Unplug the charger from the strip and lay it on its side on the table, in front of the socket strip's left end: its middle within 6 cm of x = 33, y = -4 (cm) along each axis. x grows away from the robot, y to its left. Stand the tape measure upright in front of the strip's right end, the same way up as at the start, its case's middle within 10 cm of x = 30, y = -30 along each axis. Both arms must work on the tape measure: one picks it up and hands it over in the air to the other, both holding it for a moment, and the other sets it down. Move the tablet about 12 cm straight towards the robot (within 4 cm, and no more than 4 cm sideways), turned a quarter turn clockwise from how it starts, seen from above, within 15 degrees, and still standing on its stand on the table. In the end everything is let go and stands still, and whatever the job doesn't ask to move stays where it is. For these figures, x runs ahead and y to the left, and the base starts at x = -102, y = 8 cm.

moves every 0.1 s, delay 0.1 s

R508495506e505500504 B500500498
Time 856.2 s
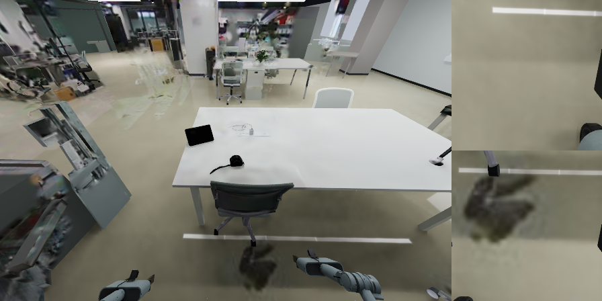C540 R603739317498589545600502501088e612649197 L402744297500590543600499501088e396645180 E500540

R528480521501500500500e516500513 L500502496
R553457542504499500500e531498526 L500502496
R572432557507497501500e544494535 L500501498
R579408564510495501500e551488541
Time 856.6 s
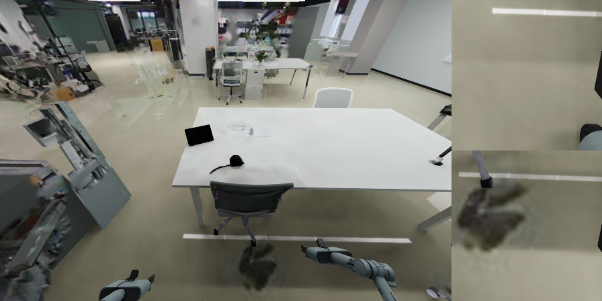C540 R622723333496587549600502504088e624647207 L402744297500590543600499501088e396645180 E500540

R577390563512493501500e554482542
R567381554514491500500e551478540
R555385541514491499500e544476533
R539405526511492499500e535479525
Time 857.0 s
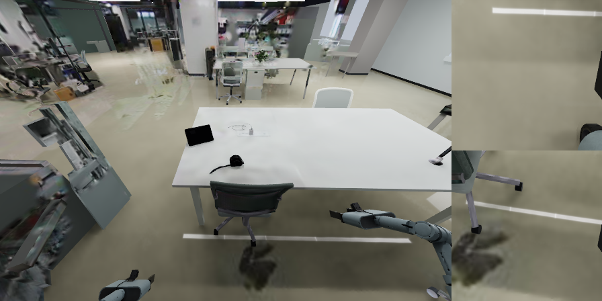C540 R648681353489578562599501516088e641641220 L402744297500590543600499501088e396645180 E500540

R522440514507495499500e521486514
R508477505503498500500e507495505
R500497500
R499501499
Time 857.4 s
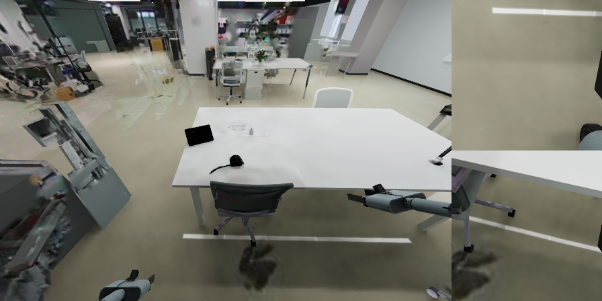C540 R656659359486572568598498522088e650635227 L402744297500590543600499501088e396646181 E500540

R499501499
R499501499
R499501499
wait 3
L504493514502501499500e500503507
L517474551507506497500e500509527
L534446595513511495500e499515552
L546416625519515495500e499517573
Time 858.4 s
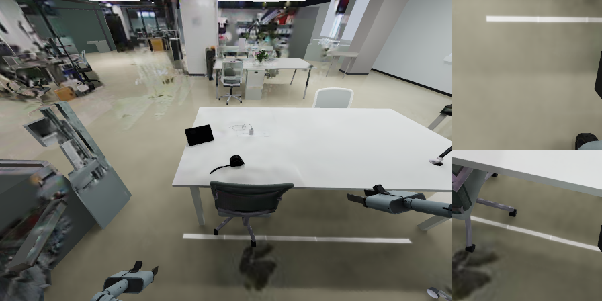C540 R656659359486572568598498522088e650636226 L410734316508586550600495493088e396648190 E500540

L529442579513509497500e500509547
L532430578514511497500e500505551
L549396599520518497500e499502573
L532421571515511498500e499500552
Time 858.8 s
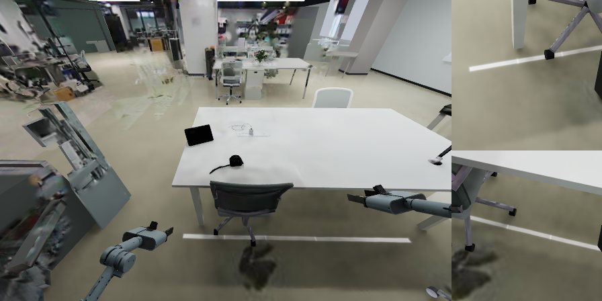C540 R656659359486572568598498522088e650636226 L427698357525570567595495470088e396651214 E500540

L527429552513510499500e499496545
L534418553515513499500e500493550
L525429543512509499500e500493541
L509472516504503500500e500497518
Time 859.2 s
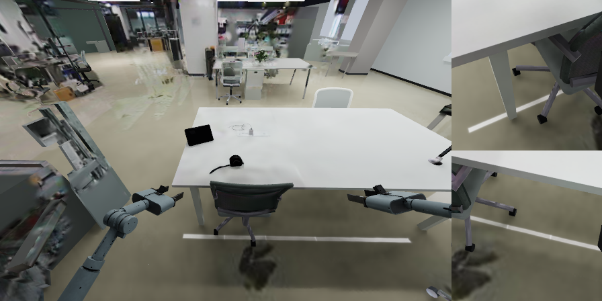C540 R657659358486572568598498522088e650636226 L438669376536557574590500456088e396650233 E500540

L502494504
hold
hold
hold
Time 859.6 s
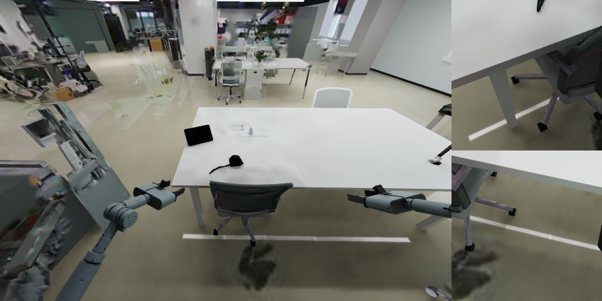C540 R656659359486572568598498522088e650636227 L438668377536557574590501456088e396649236 E500540

hold
B505499503
B510498505
B515498506
B518497507
B519497507
B519497507
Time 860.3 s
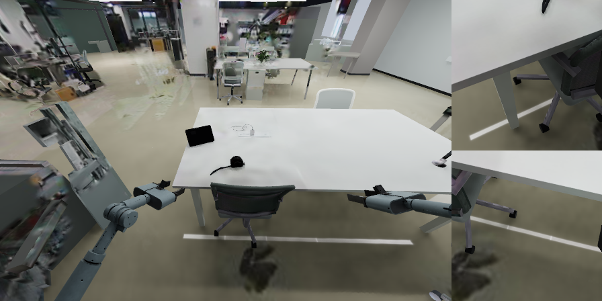C540 R652654357486572568598498522088e646631225 L434663376536557574590501456088e391644235 E500540

B519497507
B519496507
B519496507
B520496507
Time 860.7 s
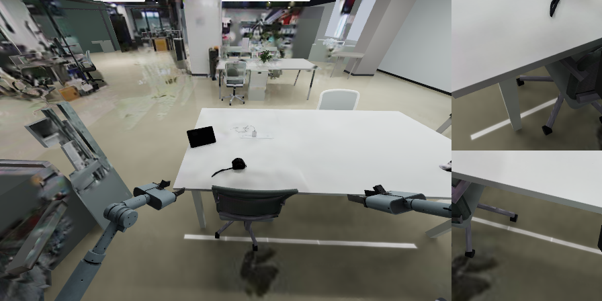C541 R656660353485572567597498523088e651637221 L438669369535557575590501457088e397651227 E500540

B520497508
B520497508
B519497508
B519497507
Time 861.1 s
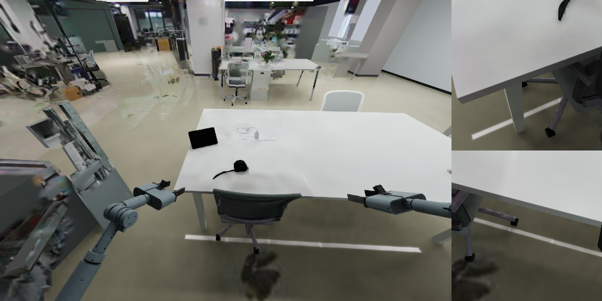C541 R652653351486572568598498522088e645630219 L434662370536557574590501456088e391644229 E500540

B519496507
B519496507
B519496507
B519497507
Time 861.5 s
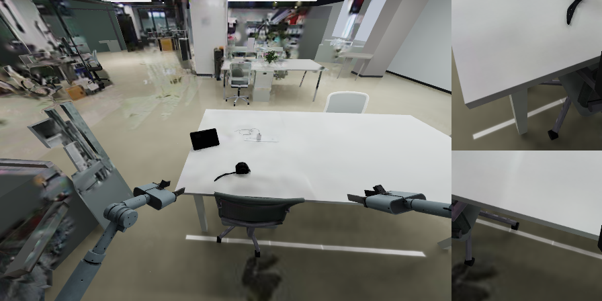C541 R655660352486572568598498522088e649637220 L437669370536557574590501456088e394650229 E500540

B519497507
B519497508
B520497508
B520496508
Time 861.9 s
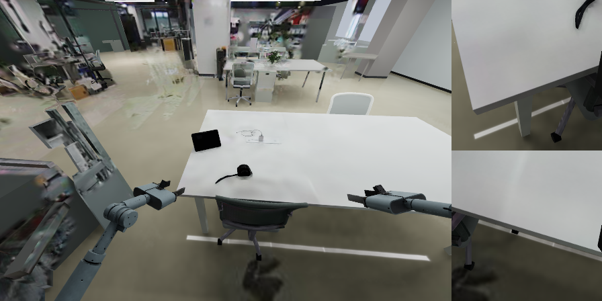C541 R656660357486572568598498522088e649637224 L438669376536557574590501456088e395650235 E500540

B520496507
B519496507
B519497507
B519497507
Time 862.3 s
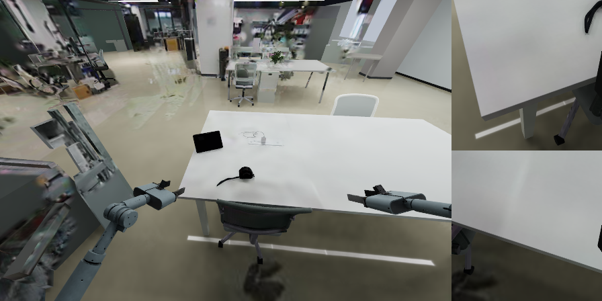C540 R653654355487572568598498521088e646631223 L435663375536557574590501455088e391644234 E500540

B519497508
B519497508
B519496507
B519496508
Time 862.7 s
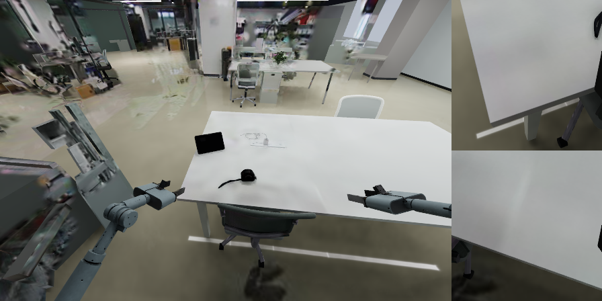C540 R652655357486572567597498522088e646632225 L434664374535557574590501456088e392646233 E500540

B519496507
B519497507
B519497508
B519497507
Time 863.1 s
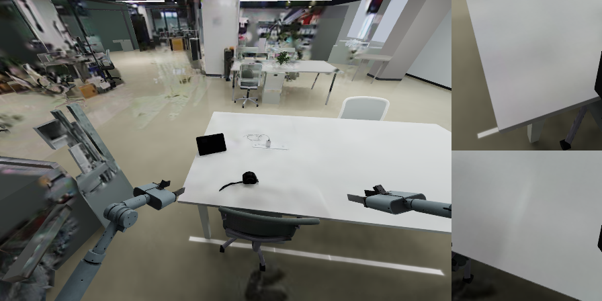C540 R654656352487572568598498521088e646633220 L436665373537557574589501455088e392646232 E500540

B520497507
B520496508
B520496507
B519496508
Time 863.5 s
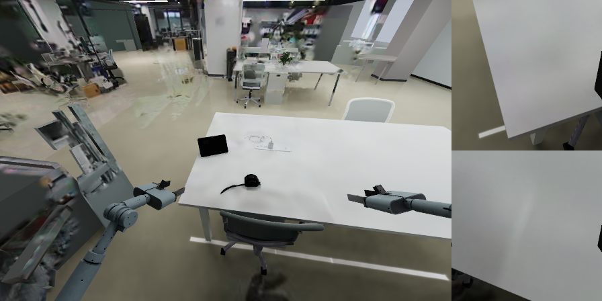C541 R648660354485572567597498523088e643636221 L430668370535557574590501457088e389650229 E500540

B519496508
B519497507
B519497507
B519497507
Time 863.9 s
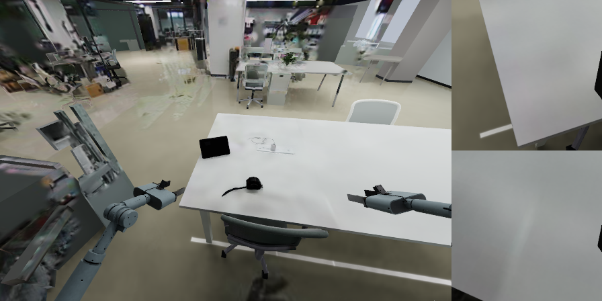C540 R650653357487572568598498521088e643630225 L432662377536557574589501455088e388643236 E500540

B519497507
B519497508
B519497508
B519497508
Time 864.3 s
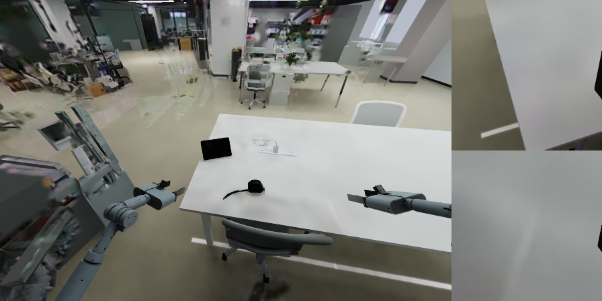C540 R654657356486572568598498522088e648634224 L436666375536557574590501456088e393647234 E500540

B519497507
B519497507
B520497507
B520497507
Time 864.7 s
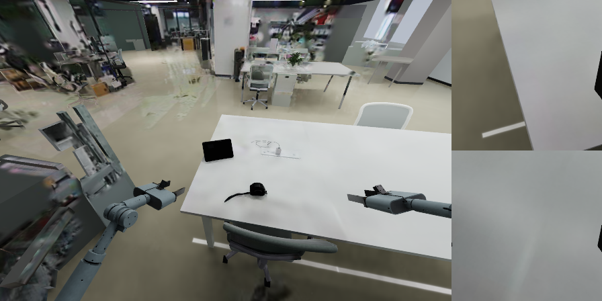C540 R659658355486572568598498521088e652634223 L441666375536557574590501456088e397648234 E500540

B520497507
B519497508
B519497508
B519497508
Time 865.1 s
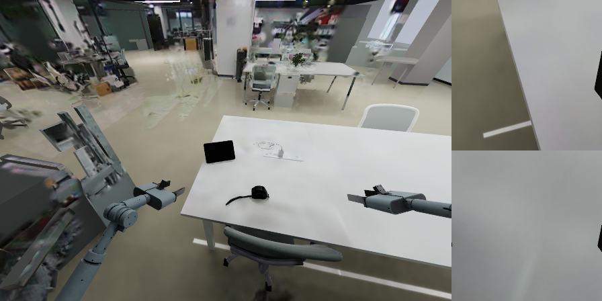C540 R655657356486572567597498522088e649634224 L437666374536557574590501456088e394648233 E500540

B519497507
B519497507
B519498507
B519498507
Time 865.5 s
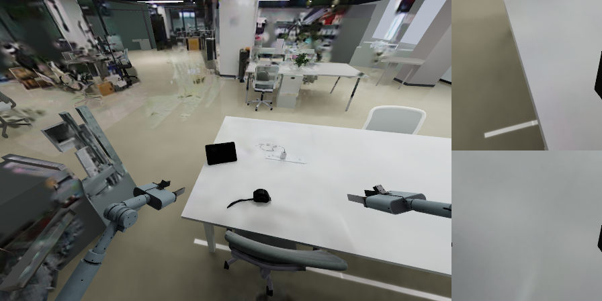C540 R654657355486572568598498522088e647634223 L436666374536557574590501456088e392648233 E500540

B520498507
B520498508
B520498508
B520498508
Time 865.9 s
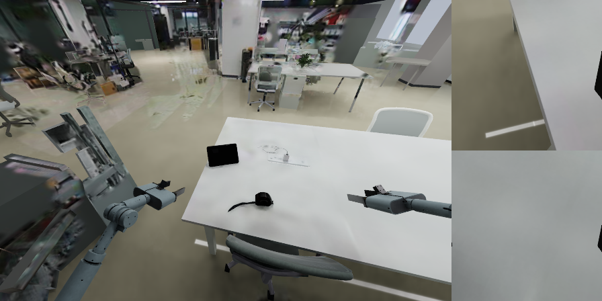C540 R653657357486572568598498522088e647634225 L435666376536557574590501456088e393647235 E500540

B519498507
B519498507
B519498507
B519498507
